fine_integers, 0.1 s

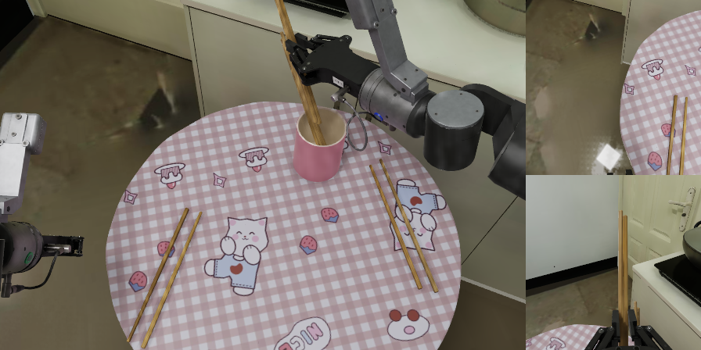R 646 -99 283, 86 46 -22, 47 -88 0, 10. L 490 271 132, 40 -12 -91, -27 -96 0, 14. Camera 122 73 823, 51 -12 -85, -23 -97 0
64602,-9932,28309,-21725,-5427,-17342,999,49037,27062,13152,29815,-4031,6571,1439

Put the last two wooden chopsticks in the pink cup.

65725,-12398,26122,-20389,-5274,-18526,0,49014,27073,13123,29816,-4027,6565,1472
